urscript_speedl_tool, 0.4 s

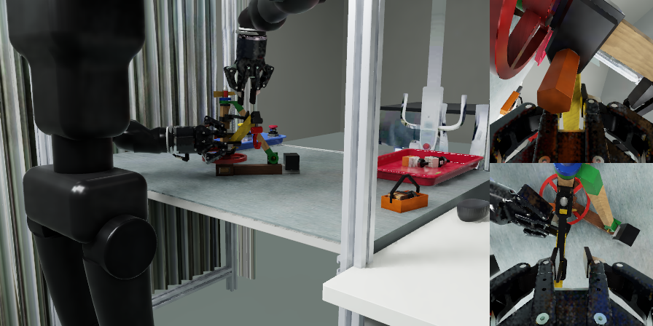R 4 70 1247, -9 97 23, 87 -4 50, 34. L -24 178 1270, 99 2 14, -5 -85 53, 22. Camera 289, 0 19 98, 100 1 0

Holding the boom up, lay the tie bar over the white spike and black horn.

speedl(in_tool([-0.088, 0.062, 0.021, -0.09, -0.17, -0.36]), a=5) # right
rq_move(140) # right
speedl(in_tool([-0.001, -0.006, 0.002, 0.01, 0.02, 0.10]), a=5) # left
rq_move(206) # left
